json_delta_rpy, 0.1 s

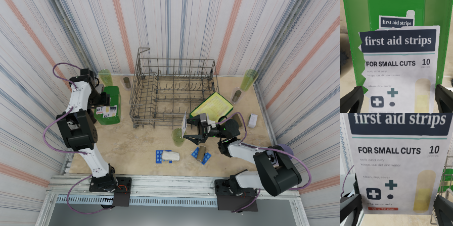R 198 -49 252, 0 99 11, 100 0 -2, 74. L 379 393 152, 18 0 -98, 16 -99 3, 74. Camera -165 10 952, 54 1 -84, 2 -100 0

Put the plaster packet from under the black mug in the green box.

{"right": {"grip": 0.76}, "left": {"position": {"x": 3.7, "y": -0.3, "z": -2.5}, "rotation": {"roll": -0.1, "pitch": 0.5, "yaw": -0.1}, "grip": 0.76}}
